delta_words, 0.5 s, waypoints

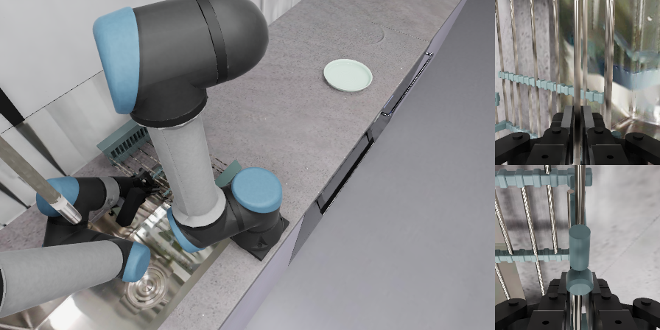R -172 773 616, 42 85 -32, 61 0 79, 9. L -266 762 450, 40 77 50, -47 64 -61, 5. Camera 856, 0 82 57, 100 0 0

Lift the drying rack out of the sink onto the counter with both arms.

R right 12 down 8 away 16 tipaway 0 close 9 L right 12 down 8 away 16 cw 1 close 5
